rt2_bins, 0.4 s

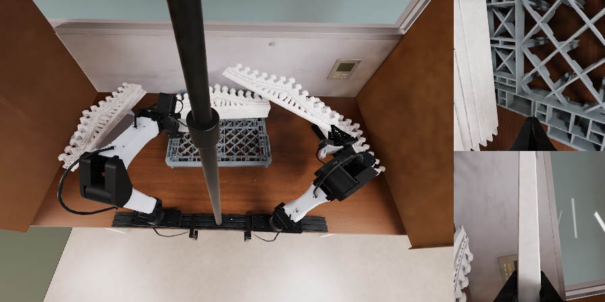R 344 -456 242, 95 30 10, -6 -15 99, 13. L 363 183 176, 51 -7 -86, -86 -8 -50, 0. Camera -145 -47 863, 50 2 -86, 5 -100 0

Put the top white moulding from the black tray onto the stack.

0 153 168 126 126 126 153 255 128 128 128 128 128 128 255
